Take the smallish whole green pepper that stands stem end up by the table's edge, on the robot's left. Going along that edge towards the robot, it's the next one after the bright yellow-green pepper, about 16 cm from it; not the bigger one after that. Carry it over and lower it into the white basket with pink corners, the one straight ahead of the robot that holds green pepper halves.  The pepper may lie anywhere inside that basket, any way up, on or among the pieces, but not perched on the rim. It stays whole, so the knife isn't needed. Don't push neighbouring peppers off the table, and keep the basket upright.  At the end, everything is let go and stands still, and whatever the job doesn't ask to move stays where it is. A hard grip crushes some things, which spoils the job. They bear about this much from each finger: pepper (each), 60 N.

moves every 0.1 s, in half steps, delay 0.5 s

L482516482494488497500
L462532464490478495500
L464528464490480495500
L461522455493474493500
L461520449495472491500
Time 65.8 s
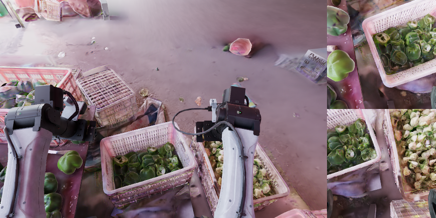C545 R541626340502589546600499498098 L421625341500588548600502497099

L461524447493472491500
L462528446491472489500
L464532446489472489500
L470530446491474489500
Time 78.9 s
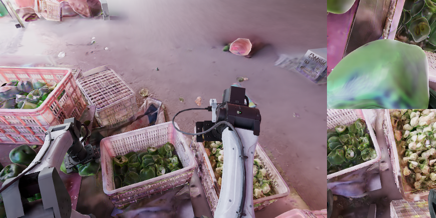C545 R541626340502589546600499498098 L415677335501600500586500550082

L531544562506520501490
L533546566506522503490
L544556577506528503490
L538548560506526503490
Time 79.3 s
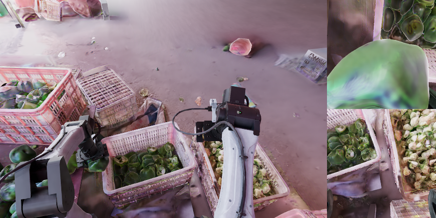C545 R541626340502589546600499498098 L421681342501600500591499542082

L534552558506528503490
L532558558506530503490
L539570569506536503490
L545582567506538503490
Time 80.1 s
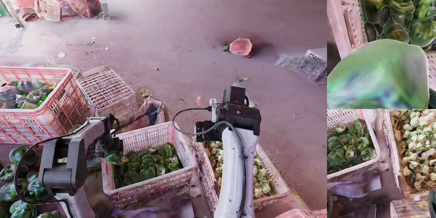C545 R541626340502589546600499498098 L433692357501600502598499520082

L529600549506516501490
L522578537506512501490
L520582534506510501490
L519586532506510501490
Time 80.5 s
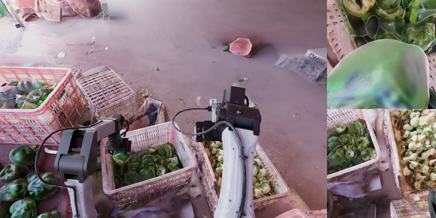C545 R541626340502589546600499498098 L440703364501600502600499504082

L520604534506512501490
L515590524504510500490
L514590518504510500490
L510592519506510501490
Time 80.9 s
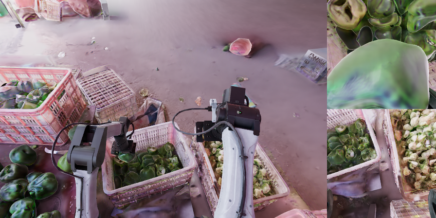C545 R541626340502589546600499498098 L443714369501600502600499498082

L512604521506510501490
L511592513504510500490
L509584509502510500490
L507574509504510500490
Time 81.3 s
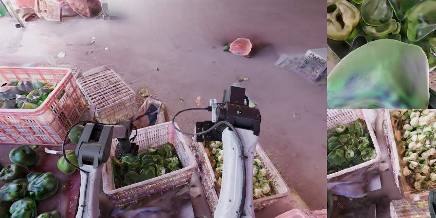C545 R541626340502589546600499498098 L445726372501600502600499496082

L507572511504508500490
L508570505504508500490
L506562499502508502490
L506556499502508502490
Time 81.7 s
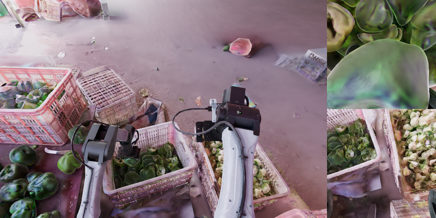C545 R541626340502589546600499498098 L446736374501600502600499494082

L504550498502508502490
L502550498502508502490
L502552496502508502490
L503552494500508502490
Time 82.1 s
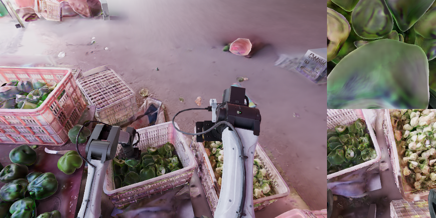C545 R541626340502589546600499498098 L447742376501600504600499493082

L501552494500506502490
L503544492500506502490
L501538492500506502490
L501534492500506502490
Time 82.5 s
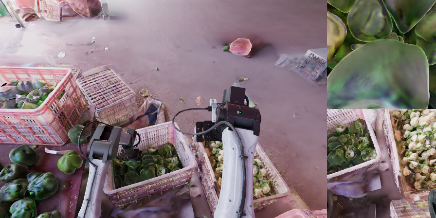C545 R541626340502589546600499498098 L447745376501600504600499492082

L501534492500506502490
L501534492500506502490
L501536490500506502490
L501530490
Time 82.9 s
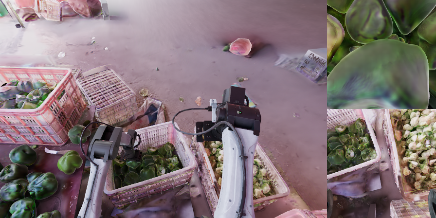C545 R541626340502589546600499498098 L447748376501600504600499492082

L501520492
L500508496
hold
L498502496
L499502494
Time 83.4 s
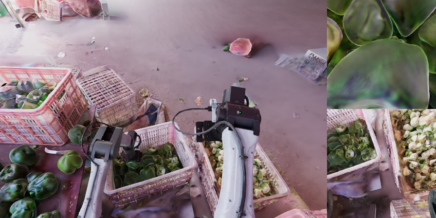C545 R541626340502589546600499498098 L448750376501600505600499490082

L497502492
L497502492
L499502492
L499502494
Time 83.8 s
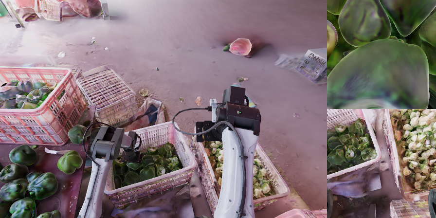C545 R541626340502589546600499498098 L448752376501600505599499489082

L498500496
hold
L498500498500500500517
L498500498500500500517
L500500500500500500513
hold
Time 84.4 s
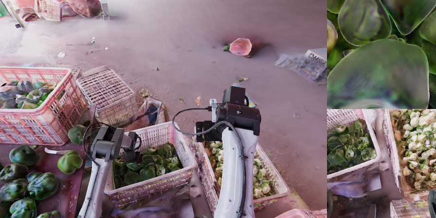C545 R541626340502589546600499498098 L448752376501600505599499489082

hold
hold
L500476502
L500454502
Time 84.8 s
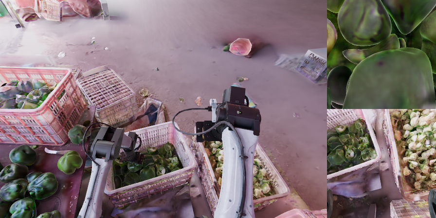C545 R541626340502589546600499498098 L448752375501600505599499489097

L498410500
L498364502
L497326506
L498314504
L492332483
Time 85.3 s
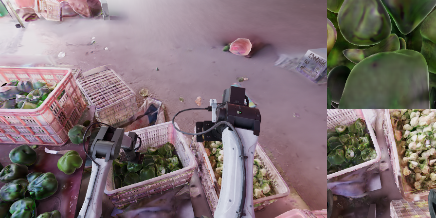C545 R541626340502589546600499498098 L448752375501600505599499489097

L488354464490500501500
L488408460488500503500
L492446465488500501500
L494470477492500501500
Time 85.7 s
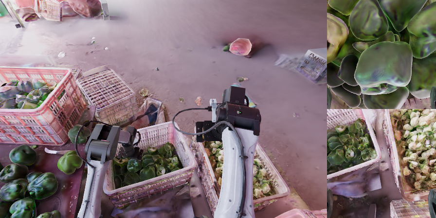C545 R541626340502589546600499498098 L448736377502600507599499489097

L496474485
L497474492
L497474494
L498474498
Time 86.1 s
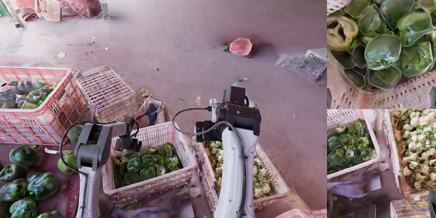C545 R541626340502589546600499498098 L448717376502600508599499488097

L498476502
L498484504
L498494504
hold
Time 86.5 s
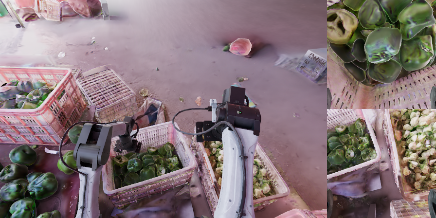C545 R541626340502589546600499498098 L448717374501600504599499488097

L500502504
L500502504
L498502504
L500502504
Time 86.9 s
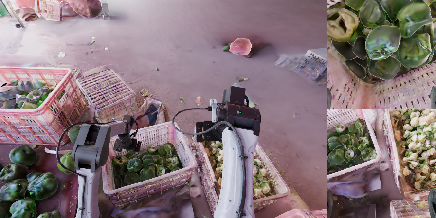C545 R541626340502589546600499498098 L447713373501600504599499488097

L500502504
L500502504
L502502504
L500502504
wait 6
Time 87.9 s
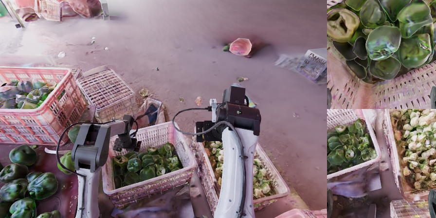C545 R541626340502589546600499498098 L447713373501600505599499488097

hold
hold
hold
hold
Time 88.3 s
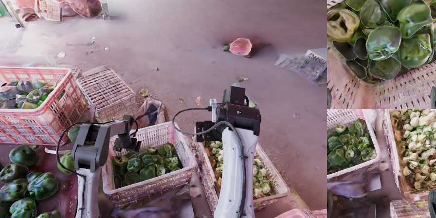C545 R541626340502589546600499498098 L447713374501600505599499488097

hold
hold
hold
hold
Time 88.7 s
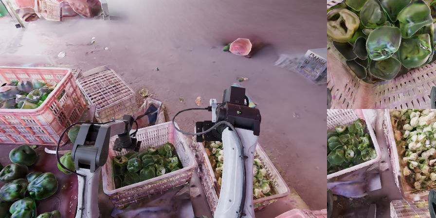C545 R541626340502589546600499498098 L447713374501600505599499488097

done
